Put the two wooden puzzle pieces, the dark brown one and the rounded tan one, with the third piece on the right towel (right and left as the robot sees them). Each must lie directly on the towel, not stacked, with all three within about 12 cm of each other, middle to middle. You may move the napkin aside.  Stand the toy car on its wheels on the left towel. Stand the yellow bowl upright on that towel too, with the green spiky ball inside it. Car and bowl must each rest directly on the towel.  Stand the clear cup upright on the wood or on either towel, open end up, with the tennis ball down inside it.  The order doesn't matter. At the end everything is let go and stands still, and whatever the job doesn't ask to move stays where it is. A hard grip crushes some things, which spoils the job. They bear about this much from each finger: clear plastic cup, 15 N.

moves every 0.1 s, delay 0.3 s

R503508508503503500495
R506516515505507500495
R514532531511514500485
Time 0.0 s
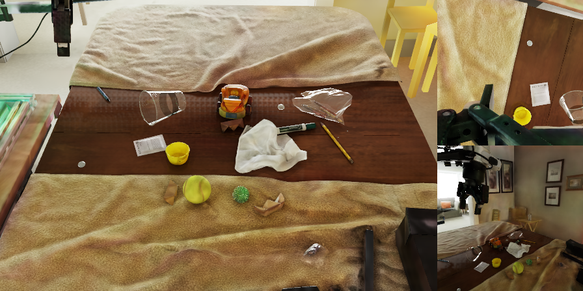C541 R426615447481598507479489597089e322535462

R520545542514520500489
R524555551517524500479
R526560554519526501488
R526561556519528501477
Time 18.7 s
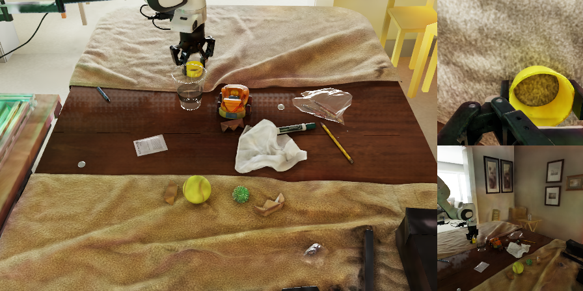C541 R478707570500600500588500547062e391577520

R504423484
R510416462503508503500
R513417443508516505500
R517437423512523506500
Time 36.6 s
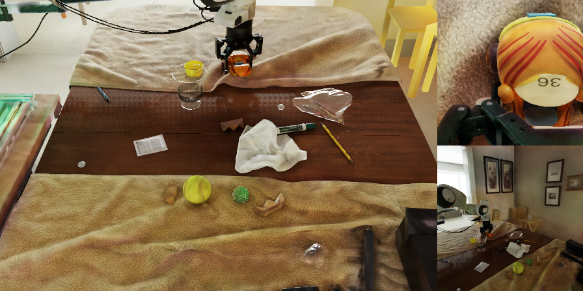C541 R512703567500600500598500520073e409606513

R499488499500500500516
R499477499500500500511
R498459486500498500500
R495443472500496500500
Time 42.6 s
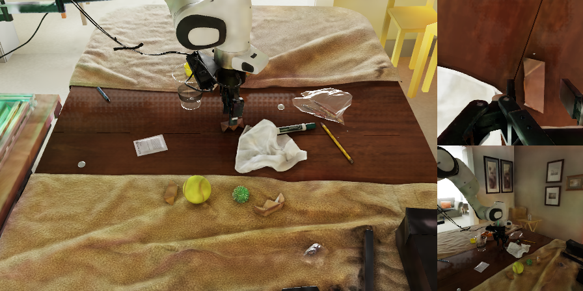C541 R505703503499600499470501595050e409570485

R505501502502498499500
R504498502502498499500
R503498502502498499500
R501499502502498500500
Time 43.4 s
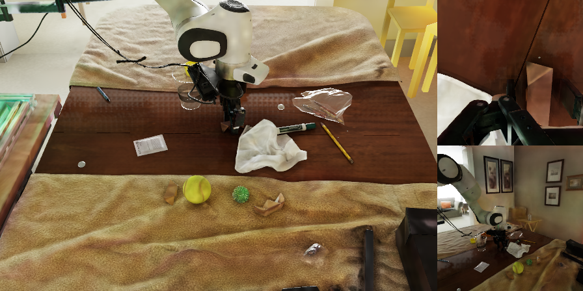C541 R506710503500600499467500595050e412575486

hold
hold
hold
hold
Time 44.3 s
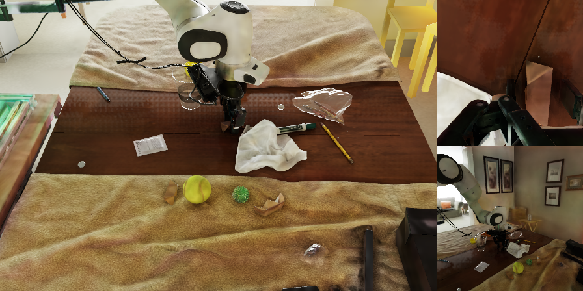C541 R506710504500600500466499594048e412575485

R497487498500500500471
R497475498500500500478
R487455485500500500478
R475439472500500501478
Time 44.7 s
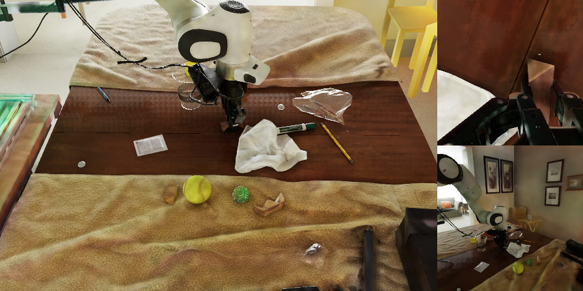C541 R507709504500600501466500594022e412574485

R456442452
R440450437500500503490
R428466428500500504490
R423478426500500503490
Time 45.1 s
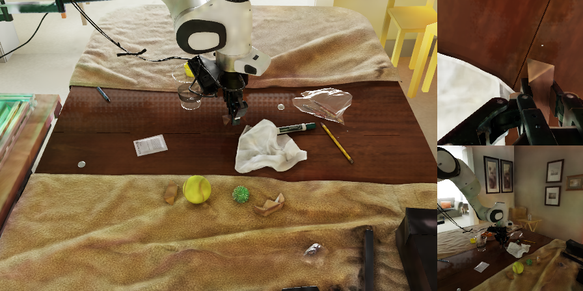C541 R507700500503600501466500594022e408569483

R424485428
R426489430
R428489431
R430488432
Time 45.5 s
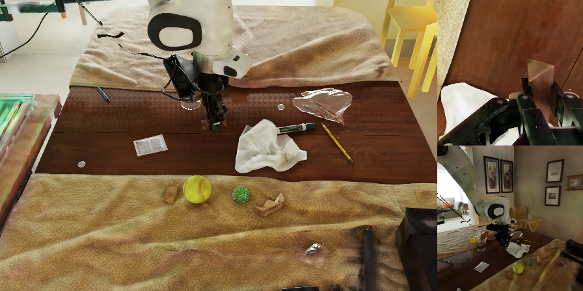C541 R492691479500600500467500594022e398554474

R432488432
R433490433
R438504437
R442518442
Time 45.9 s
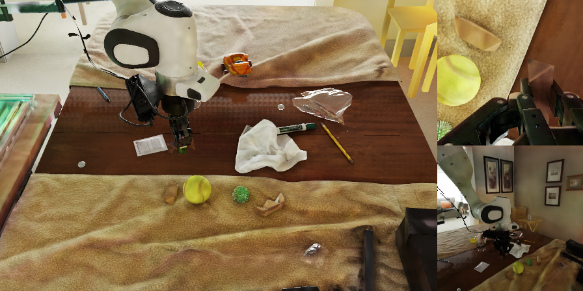C541 R473690457499600500466500594022e388546466

R460537463
R477551483
R493550497
R501547503
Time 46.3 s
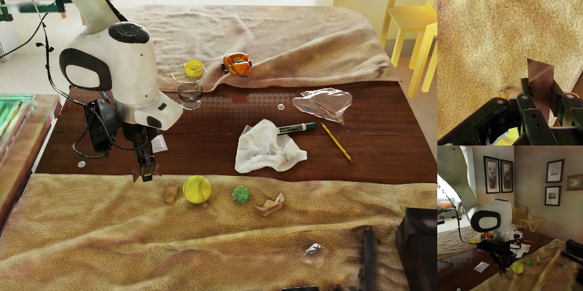C541 R456693436499600500466500594022e382543459

R504532502
R507518499
R509507497
R509501496
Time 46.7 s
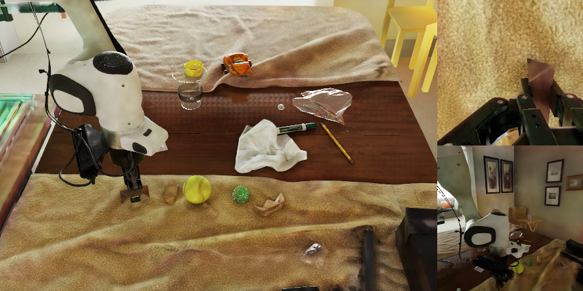C541 R450705434499600500465500594022e389547457

R508500497
R506501497
R505501498
R503502499
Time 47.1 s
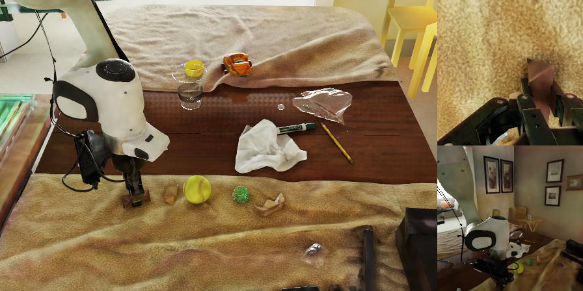C541 R451708434499600500465500594022e392549457

R501502500
R500502501
hold
hold
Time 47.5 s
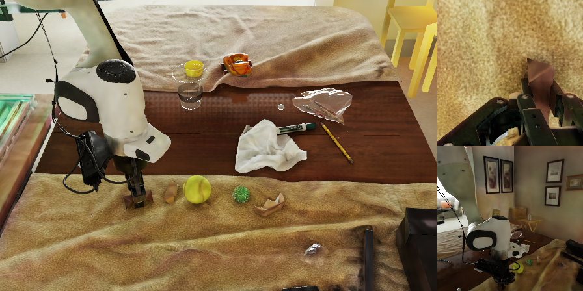C541 R452708434500600500466500594022e392549456

hold
hold
R500499500500500500526
R500499500500500500526
R501487500500500500526
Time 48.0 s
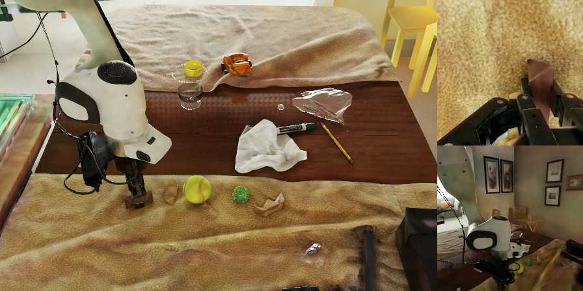C541 R452709434500600501466500594022e393550456

R503475500500500500519
R520457502500502500524
R535442505500503501515
R554436509500506501534
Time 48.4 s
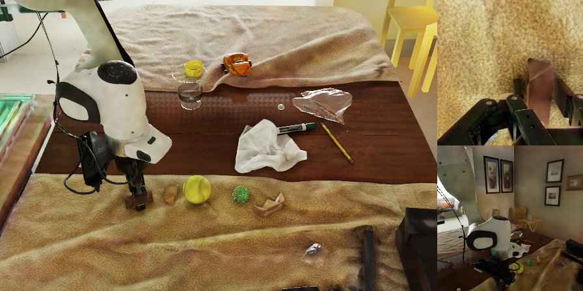C541 R453709434500600501466500594038e393550456

R565438511500508502526
R565452509499508502518
R563466506498508503509
R545490501498506504500
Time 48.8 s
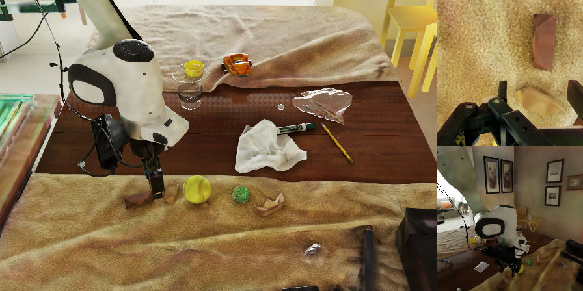C541 R465695435502600502469499595068e388546459

R530510498497504504500
R515517496497503504500
R505516496497502504500
R502508497498502503500
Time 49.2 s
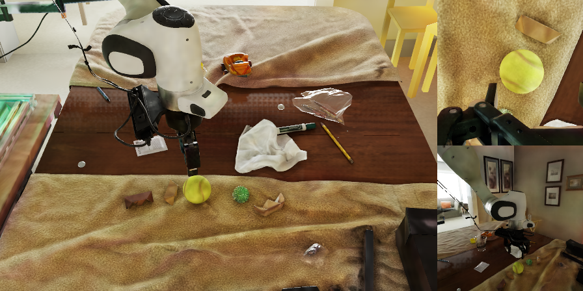C541 R483683438504600503475498597082e389547460

R501502498498502502500
R500498499498502502500
R499498499498502502500
R498499499498501502500
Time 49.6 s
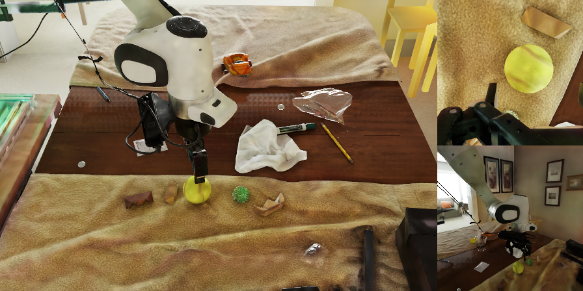C541 R486687438502600502475498597082e394550461

R498500499
R498500499
R499500499
R499500499
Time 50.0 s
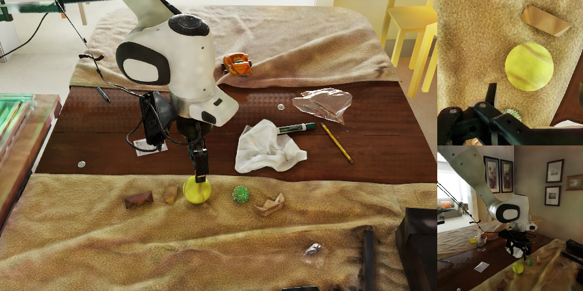C541 R486687438501600501477499597082e394550461

hold
hold
hold
hold
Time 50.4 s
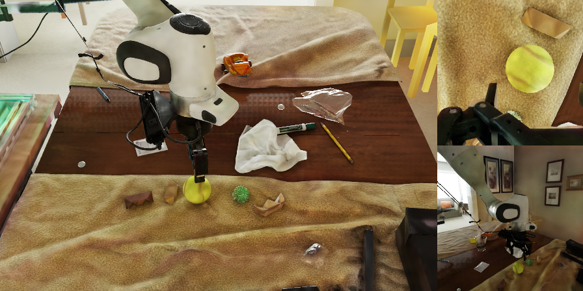C541 R486687437500600500477500597082e395551461

R500509500
R501517500
R501527501
R503534501
R506534501
R508530501
R509520501501501497500
R509511501502501496500
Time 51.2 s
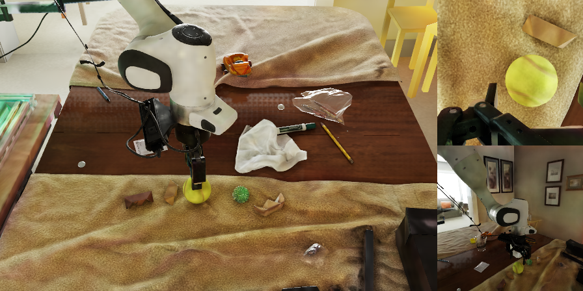C541 R484693437497600499477500597082e397553461

R509504501502501496500
R508500502502501496500
R507500502502501496500
R506500502502501496500
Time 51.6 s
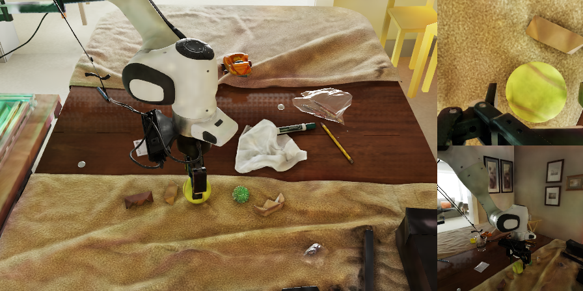C541 R484700437496600498476501597082e401557462

R504501502502501497500
R502501501
hold
hold
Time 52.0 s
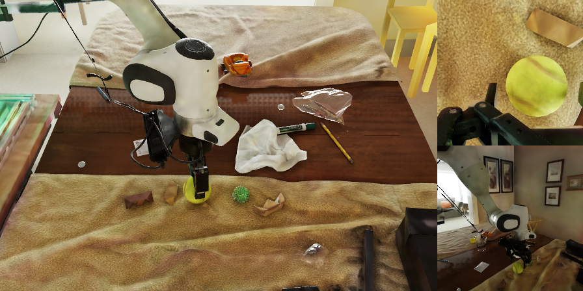C541 R486699437498600499477501597082e401557461

hold
R498500501
R498500500
R498500500
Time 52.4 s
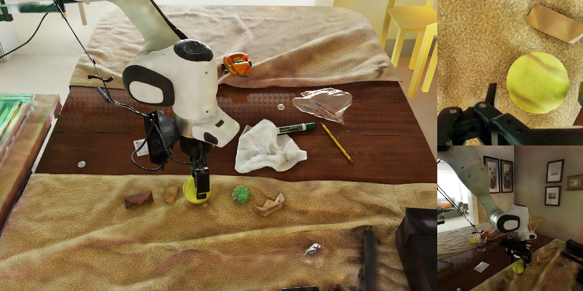C541 R487700437500600500478500598082e401557461

hold
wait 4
R500498500500500500460
R500498500500500500460
R500498500500500500460
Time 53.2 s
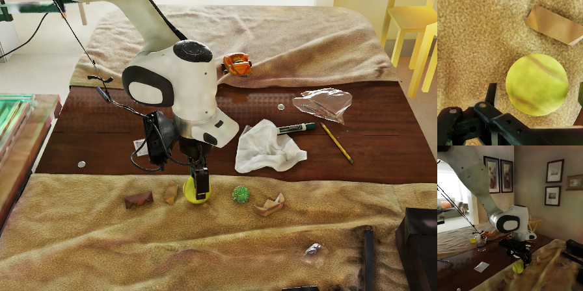C541 R486700438500600500477500597082e401557461

R500498500500500500460
R499487500500500500460
R499476500500500500460
R498456514500500500460
